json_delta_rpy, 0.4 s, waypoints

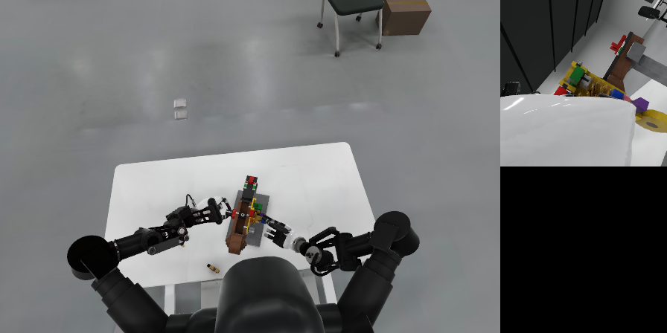R 357 -62 226, 71 65 27, 48 -17 -86, 30, tips -58 132 184, -66 180 196, -55 135 143, -77 133 138, -98 136 136. L 387 70 215, -21 -62 -76, 96 -27 -5, 19, tips 24 137 190, 30 175 202, 30 137 150, 52 135 148, 72 138 148. Camera 2 -7 1229, 50 -1 -87, -6 -100 -2

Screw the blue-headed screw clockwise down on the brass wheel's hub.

{"right": {"position": {"x": -8.1, "y": 2.1, "z": -9.9}, "rotation": {"roll": -10.5, "pitch": -25.9, "yaw": 4.6}, "grip": 0.40, "thumb": {"thumb_x": 0.2, "thumb_y": 0.4, "thumb_z": -0.2}, "index": {"index_x": 0.0, "index_y": -0.1, "index_z": 0.0}}, "left": {"position": {"x": 1.4, "y": 1.3, "z": -0.2}, "rotation": {"roll": 0.1, "pitch": -0.1, "yaw": 0.3}, "grip": 0.00, "thumb": {"thumb_x": 0.0, "thumb_y": -0.1, "thumb_z": 0.0}, "index": {"index_x": -0.2, "index_y": -0.7, "index_z": -0.2}}}
